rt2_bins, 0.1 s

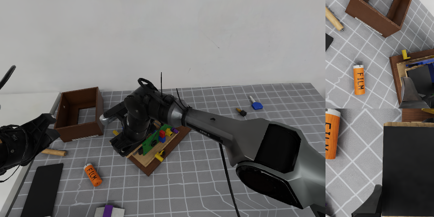R 303 146 103, 7 26 -96, 75 -65 -12, 84. L 224 298 263, 64 -5 -77, 49 -74 46, 23. Camera 11 38 597, 66 2 -75, 0 -100 -3

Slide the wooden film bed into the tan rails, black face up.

0 131 126 128 128 127 128 146 128 128 128 128 128 128 198
